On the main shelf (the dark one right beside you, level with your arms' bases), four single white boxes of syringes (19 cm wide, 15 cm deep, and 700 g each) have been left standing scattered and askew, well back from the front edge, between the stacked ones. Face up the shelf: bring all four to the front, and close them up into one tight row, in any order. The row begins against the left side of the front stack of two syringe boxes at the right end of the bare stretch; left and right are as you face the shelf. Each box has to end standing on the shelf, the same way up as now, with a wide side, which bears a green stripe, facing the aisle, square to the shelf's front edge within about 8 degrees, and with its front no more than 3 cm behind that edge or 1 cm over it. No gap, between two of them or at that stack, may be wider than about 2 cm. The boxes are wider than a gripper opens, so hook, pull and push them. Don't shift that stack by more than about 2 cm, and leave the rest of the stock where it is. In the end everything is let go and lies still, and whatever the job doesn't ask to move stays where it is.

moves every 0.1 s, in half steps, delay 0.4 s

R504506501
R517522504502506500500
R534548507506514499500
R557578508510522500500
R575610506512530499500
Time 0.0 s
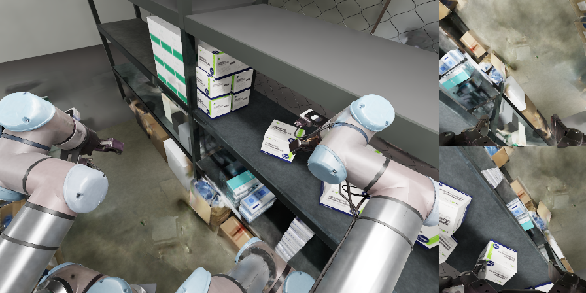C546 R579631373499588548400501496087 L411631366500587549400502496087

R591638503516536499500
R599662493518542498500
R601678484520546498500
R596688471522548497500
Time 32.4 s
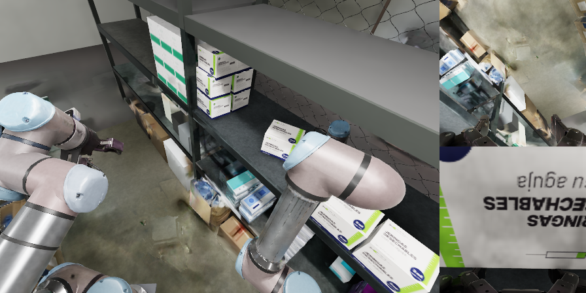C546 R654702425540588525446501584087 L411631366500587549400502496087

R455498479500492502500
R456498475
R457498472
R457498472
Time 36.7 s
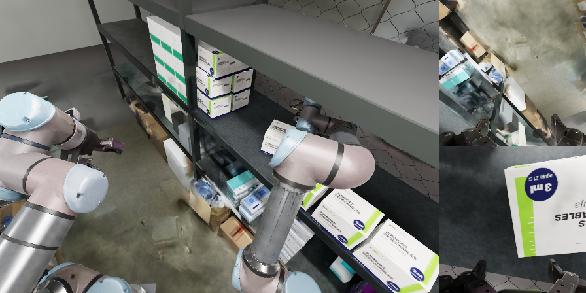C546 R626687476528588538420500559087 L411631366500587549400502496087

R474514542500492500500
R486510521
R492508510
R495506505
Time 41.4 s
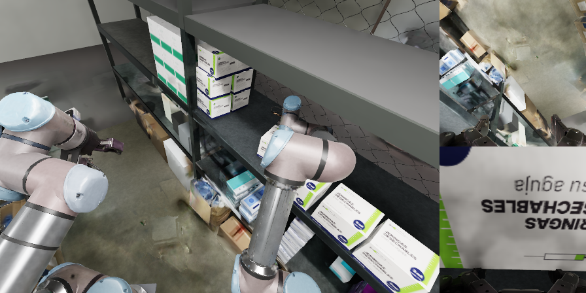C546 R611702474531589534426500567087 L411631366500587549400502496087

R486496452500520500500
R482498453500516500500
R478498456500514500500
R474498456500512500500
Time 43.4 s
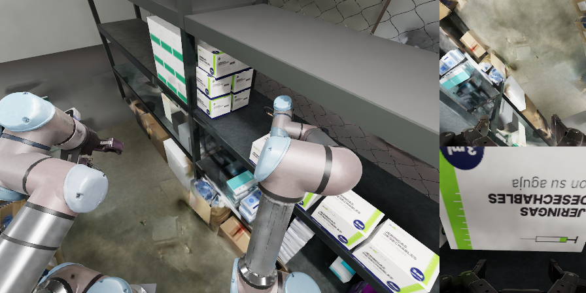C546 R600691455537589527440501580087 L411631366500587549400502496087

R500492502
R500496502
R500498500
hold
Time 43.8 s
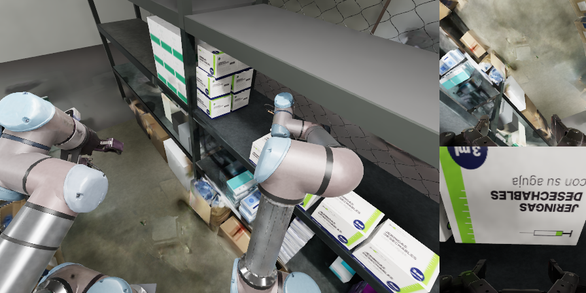C546 R600689455537589527440501580087 L411631366500587549400502496087

hold
hold
hold
R498504500
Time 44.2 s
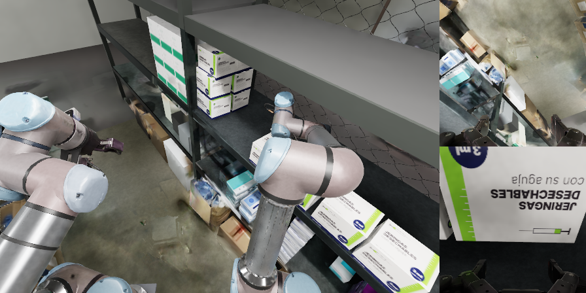C546 R600688455537589528440500580087 L411631366500587549400502496087

R495504503498492500500
R485508505494482501500
R475510509490470502500
R464512514487458505500
R455514518485444505500
R445514522483434508500
R436514524483424508500
R430514525483416508500
R424510525485410507500
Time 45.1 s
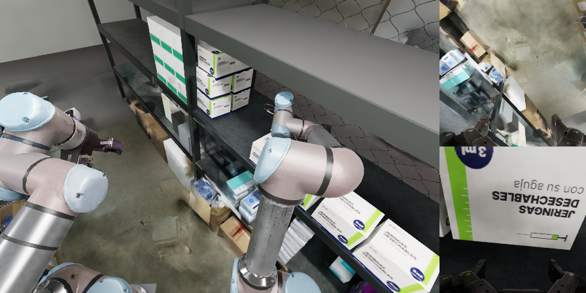C546 R597689457533590529430503571087 L411631366500587549400502496087

R420508526487404507500
R415504524491400508500
R415500524493400508500
R415498523498400509500
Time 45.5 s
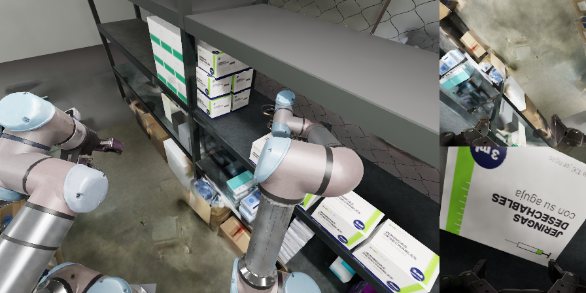C546 R589691459520593531411504545087 L411631366500587549400502496087

R417494522502402508500
R420490519506406507500
R424488518508412507500
R432486515510420506500
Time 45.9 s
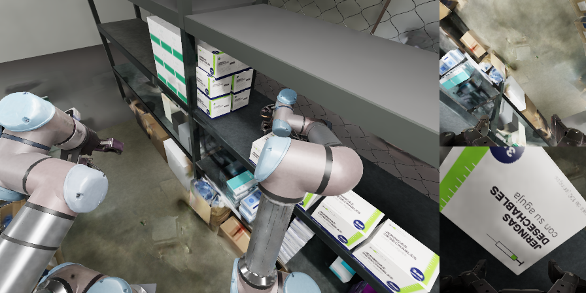C546 R578691462504595532400502505087 L411631366500587549400502496087

R439486513511428506500
R449486511511440506500
R459488509510452506500
R471492506507464505500
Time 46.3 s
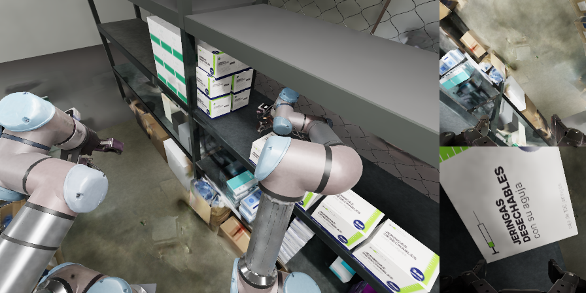C546 R568690464488594532406500467087 L411631366500587549400502496087

R482496504505478503500
R491498504502488502500
R497500503502494500500
hold
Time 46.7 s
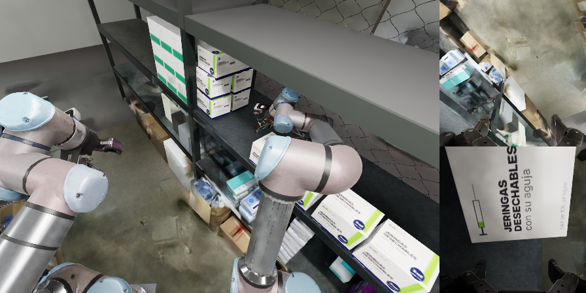C546 R562688466478592533417500445087 L411631366500587549400502496087

hold
hold
R502530502
R506582501500498500500
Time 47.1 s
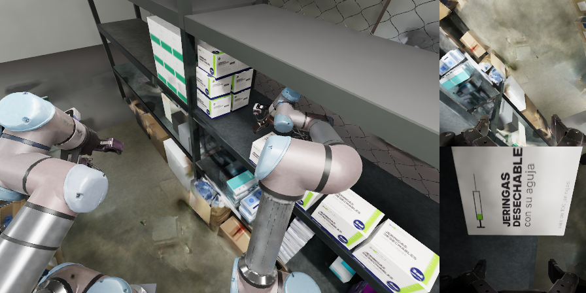C546 R561688466476591532420500441087 L411631366500587549400502496087

R508610498
R505600495
R505572495
R503542495
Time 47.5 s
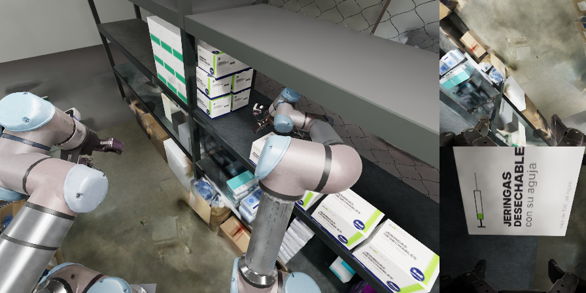C546 R561689466476591533420501440087 L411631366500587549400502496087

R501522496
R502512498
R502506498
hold
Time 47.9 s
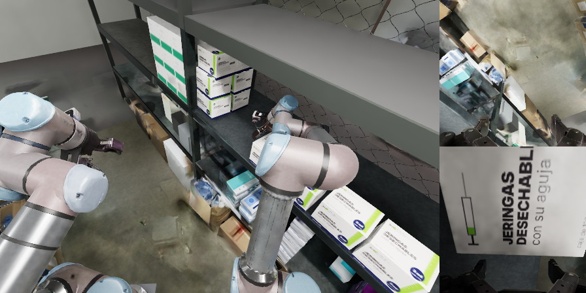C546 R562700466476591533421501439087 L411631366500587549400502496087

hold
hold
R500496500
R500496500
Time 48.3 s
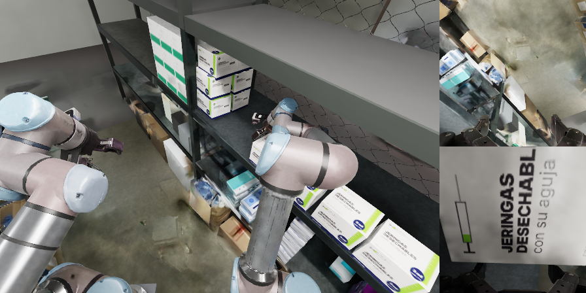C546 R562702466476591532420500439087 L411631366500587549400502496087

R500496500
R500496500
R500496502
R500494502
R500496502
hold
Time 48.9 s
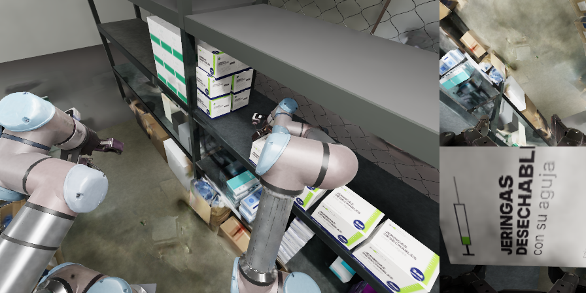C546 R562702465476592532420500440087 L411631366500587549400502496087

hold
hold
hold
R505500493
R510500488500502502500
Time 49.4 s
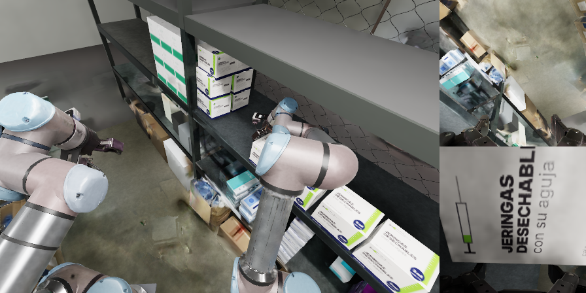C546 R562702466476591532420500440087 L411631366500587549400502496087

R516500478
R522502469
R525502462
R526502460
R528504457
R528504457
R530504457
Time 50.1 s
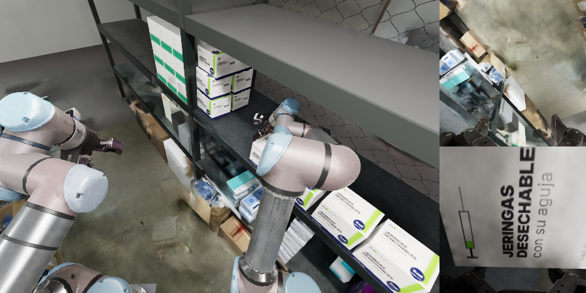C546 R564701463475591533420500440087 L411631366500587549400502496087

R530506457
R531506456
R531506456
R531506456
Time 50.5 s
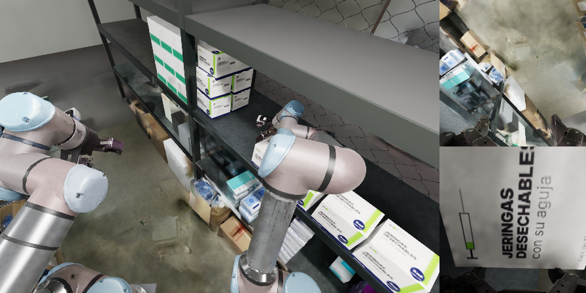C546 R567701459475591533420500440087 L411631366500587549400502496087

R531506456
R531506456
R531506454
R531506454
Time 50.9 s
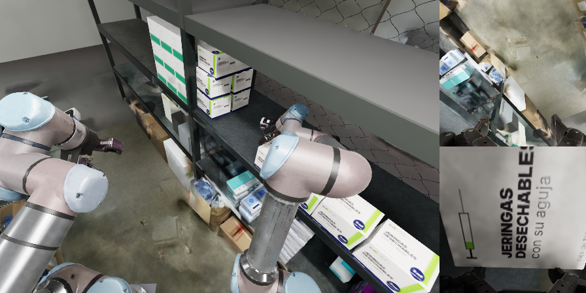C546 R571701453475591533420500440087 L411631366500587549400502496087

R531506454
R531506454
R531508454
R531508454
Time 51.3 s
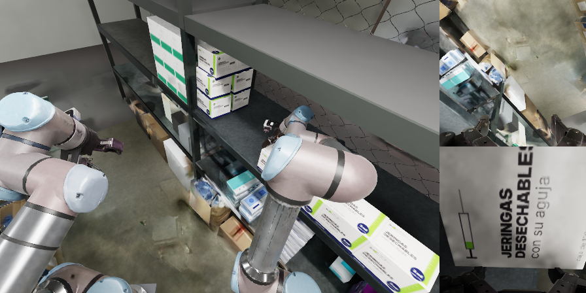C546 R574701449475591533420500440087 L411631366500587549400502496087

R531508454
R531508454
R533508454
R533508454
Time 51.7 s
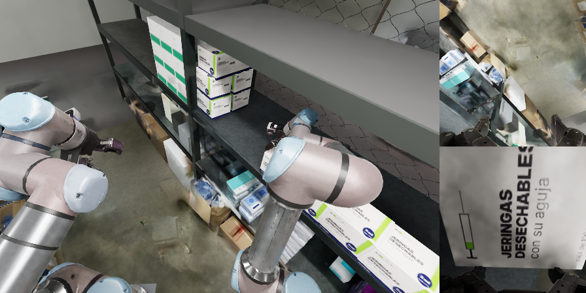C546 R578700444475591534420500440087 L411631366500587549400502496087

R531508454
R531508454
R531508454
R531508454
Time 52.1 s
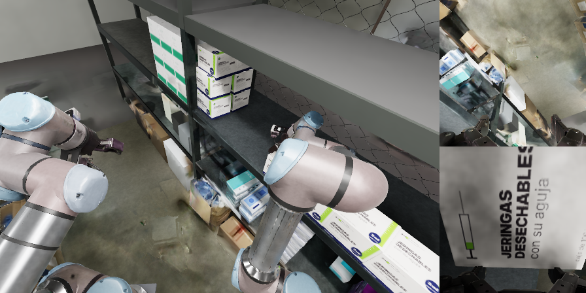C546 R581700440475591534420500440087 L411631366500587549400502496087

R530508457
R525508464
R517462474
R509418484
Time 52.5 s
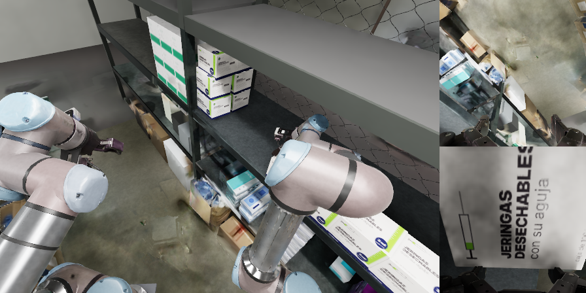C546 R585700435475591534420500440087 L411631366500587549400502496087

R504418491
R502430498
R500458500
R500480500
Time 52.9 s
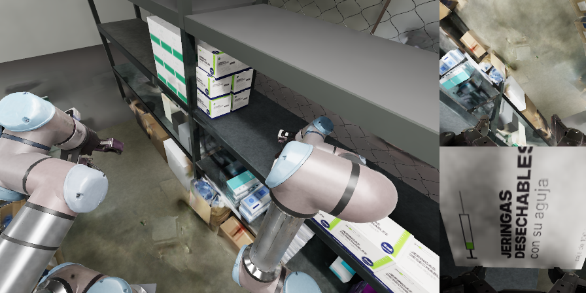C546 R587697431475591533420500440087 L411631366500587549400502496087

R500492500
hold
hold
hold
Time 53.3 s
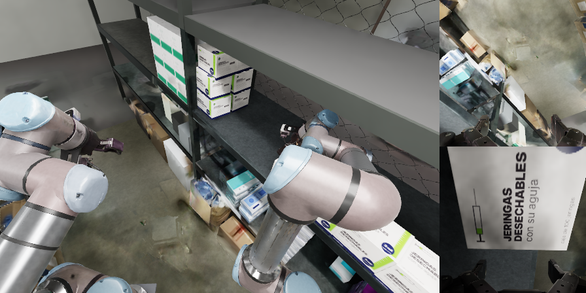C546 R588690431475591533420500440087 L411631366500587549400502496087

R500504500
hold
hold
hold
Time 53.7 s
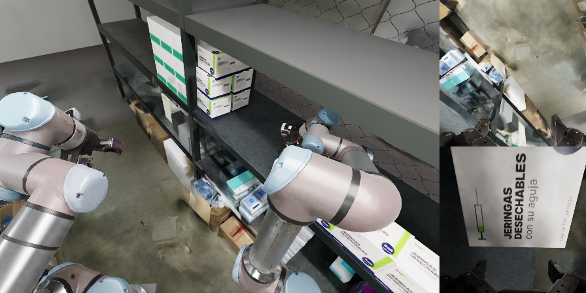C546 R588690431475591533420500440087 L411631366500587549400502496087

R498504498
R498504498
hold
hold
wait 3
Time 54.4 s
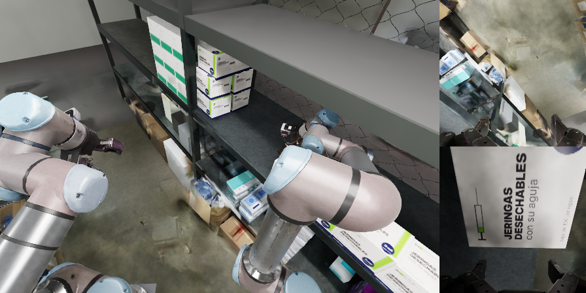C546 R587690431475591533420500440087 L411631366500587549400502496087

R472490486
R406472445
R324454389
R263446332
R298456353
R301468336
R343482360
R389490395
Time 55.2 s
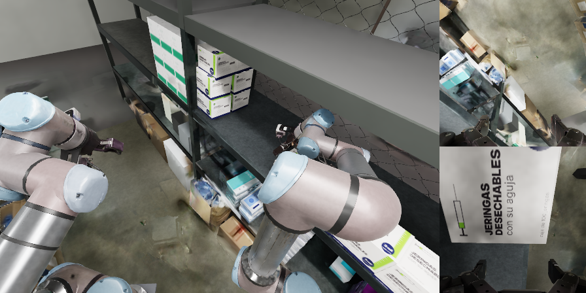C546 R574687423475591532420499440087 L411631366500587549400502496087

R430494431
R463496463
R484498481
R492498491
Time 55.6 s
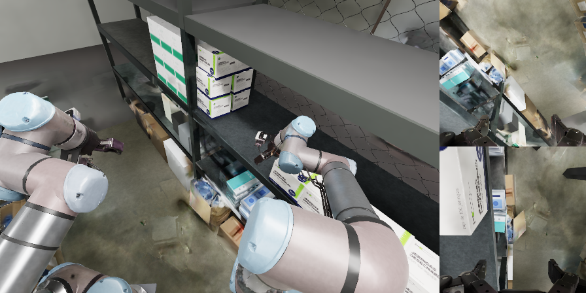C546 R551683405475591533420499440087 L411631366500587549400502496087

R497498497
hold
hold
hold
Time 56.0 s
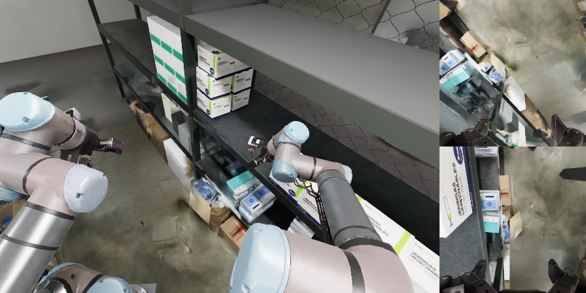C546 R547683400475591533420499440087 L411631366500587549400502496087

hold
hold
hold
hold
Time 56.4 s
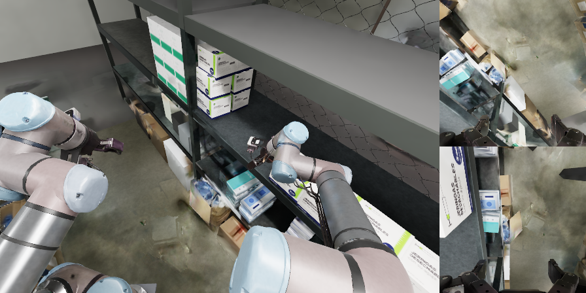C546 R546683400475591533420500440087 L411631366500587549400502496087

hold
hold
hold
hold
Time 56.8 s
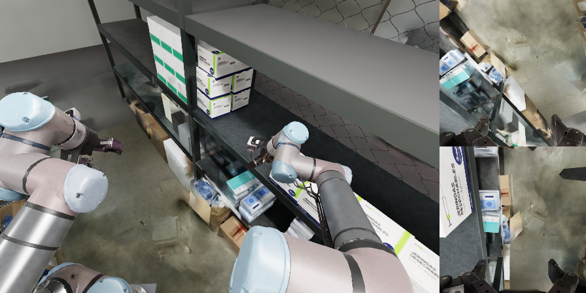C546 R546683400475591533420500440087 L411631366500587549400502496087

hold
hold
hold
hold
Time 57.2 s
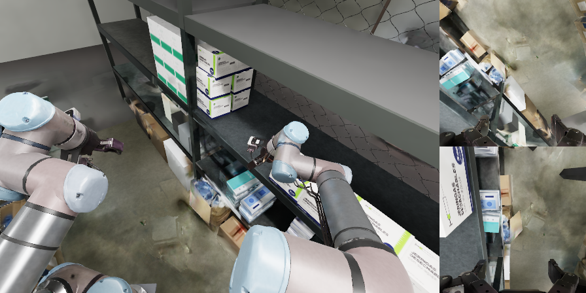C546 R547683400475591533420500440087 L411631366500587549400502496087

done
